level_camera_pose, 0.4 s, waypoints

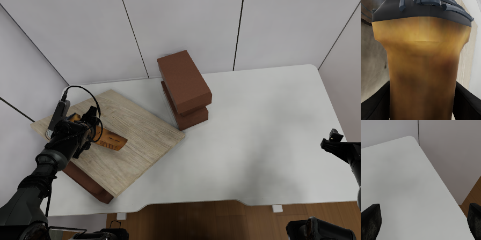R 391 591 239, 30 56 77, 93 0 -37, 85. L -373 661 329, -27 85 45, 38 -34 86, 56. Camera 859, -9 88 47, 99 10 0
R598648310530556577593500463085 L407665332473585545538466586056

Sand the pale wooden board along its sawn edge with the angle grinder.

L417668320479590538539472588015
